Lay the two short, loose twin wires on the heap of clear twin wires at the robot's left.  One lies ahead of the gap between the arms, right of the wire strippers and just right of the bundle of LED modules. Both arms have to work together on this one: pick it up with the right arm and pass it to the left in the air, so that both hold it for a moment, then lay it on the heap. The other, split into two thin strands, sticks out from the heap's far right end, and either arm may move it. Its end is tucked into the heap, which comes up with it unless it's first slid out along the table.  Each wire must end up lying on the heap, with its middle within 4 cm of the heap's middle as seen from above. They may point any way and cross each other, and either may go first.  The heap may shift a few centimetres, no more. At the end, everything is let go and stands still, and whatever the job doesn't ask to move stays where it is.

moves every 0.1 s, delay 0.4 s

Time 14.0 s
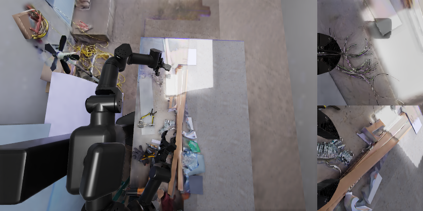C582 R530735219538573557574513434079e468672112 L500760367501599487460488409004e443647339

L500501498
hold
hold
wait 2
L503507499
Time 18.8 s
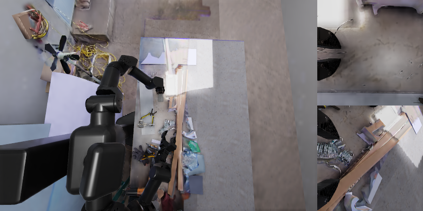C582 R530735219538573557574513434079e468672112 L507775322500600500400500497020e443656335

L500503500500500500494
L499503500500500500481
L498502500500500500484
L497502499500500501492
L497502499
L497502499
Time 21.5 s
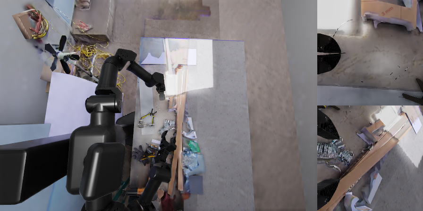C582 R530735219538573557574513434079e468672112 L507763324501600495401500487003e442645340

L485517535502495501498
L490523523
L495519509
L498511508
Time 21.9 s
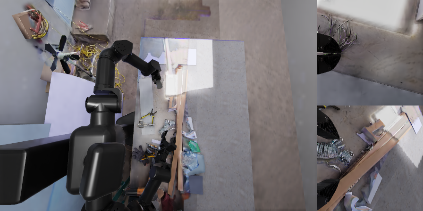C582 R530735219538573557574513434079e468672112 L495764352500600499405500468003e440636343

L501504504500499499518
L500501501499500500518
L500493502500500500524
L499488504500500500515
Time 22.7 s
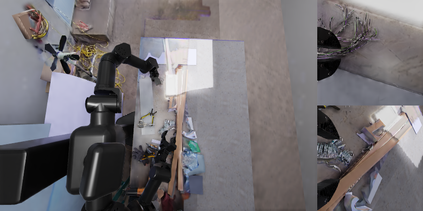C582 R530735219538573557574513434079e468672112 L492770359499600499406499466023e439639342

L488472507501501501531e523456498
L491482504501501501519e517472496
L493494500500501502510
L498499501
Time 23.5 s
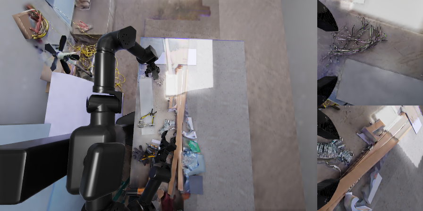C582 R530735219538573557574513434079e468672112 L487749363500600500406500467090e450611344

hold
hold
hold
hold
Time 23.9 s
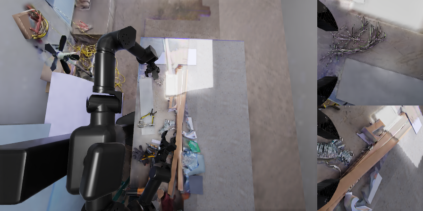C582 R530735219538573557574513434079e468672112 L487749364500600500406499466090e450611344

hold
hold
hold
hold
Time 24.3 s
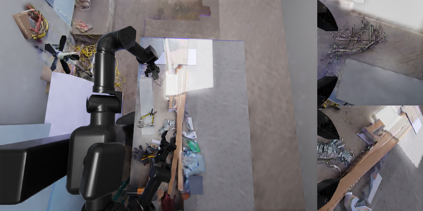C582 R530735219538573557574513434079e468672112 L487749364500600500406500466090e450611344

hold
hold
hold
hold
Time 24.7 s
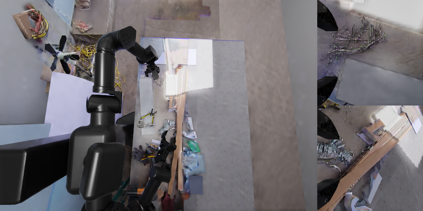C582 R530735219538573557574513434079e468672112 L487749364500600500406500467090e450611344

done
